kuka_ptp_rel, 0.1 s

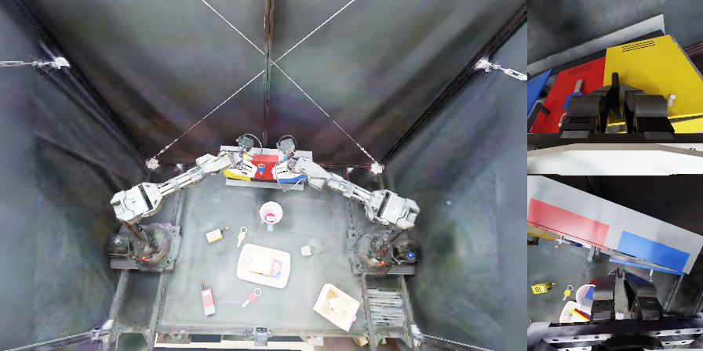R joints -31 10 -7 -13 71 44, 285 -93 226, 33 11 -94, 31 -95 0, 9. L joints 34 11 -5 11 67 -35, 295 97 224, 32 -14 -94, 40 92 0, 9. Camera -177 9 1139, 44 0 -90, 2 -100 1

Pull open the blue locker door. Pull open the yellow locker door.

R: PTP_REL {A1 -0.23, A2 -3.53, A3 4.49, A4 2.12, A5 -2.35, A6 -7.19}
R: GRIP(2.1)
L: PTP_REL {A1 0.59, A2 -3.17, A3 4.06, A4 -2.47, A5 -1.78, A6 8.01}
L: GRIP(1.5)
